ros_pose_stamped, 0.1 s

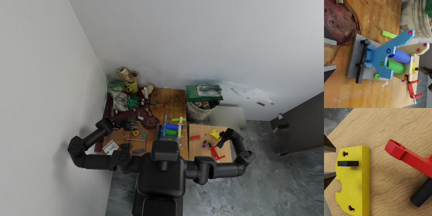R 388 -578 47, 28 -18 -94, 54 84 0, 30. L 339 251 221, 15 -76 -63, -98 -20 0, 30. Camera -85 14 1424, 47 2 -88, 9 -100 2
right_pose: {position: {x: 0.3878, y: -0.5782, z: 0.0467}, orientation: {x: 0.276, y: 0.946, z: -0.047, w: 0.161}}
right_gripper: {position: 0.0295}
left_pose: {position: {x: 0.3389, y: 0.2510, z: 0.2210}, orientation: {x: 0.698, y: -0.571, z: 0.333, w: 0.274}}
left_gripper: {position: 0.0297}

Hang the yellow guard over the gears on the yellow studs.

right_pose: {position: {x: 0.3803, y: -0.5721, z: 0.0317}, orientation: {x: 0.276, y: 0.948, z: -0.046, w: 0.154}}
right_gripper: {position: 0.0302}
left_pose: {position: {x: 0.3390, y: 0.2511, z: 0.2212}, orientation: {x: 0.698, y: -0.571, z: 0.334, w: 0.274}}
left_gripper: {position: 0.0304}
